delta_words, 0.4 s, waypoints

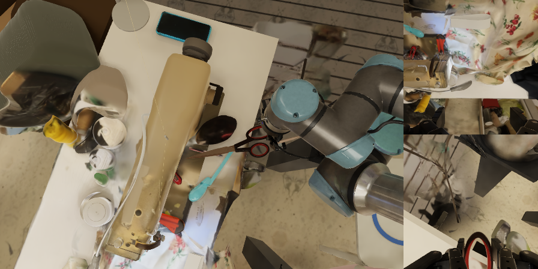R 189 781 151, 8 100 1, 22 -1 -97, 41. L -97 402 -275, -46 87 16, -30 2 -95, 88. Camera 841, 0 98 18, 100 0 0

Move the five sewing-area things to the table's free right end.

R left 37 up 27 away 143 tipnear 5 ccw 30 tipleft 2 close 41
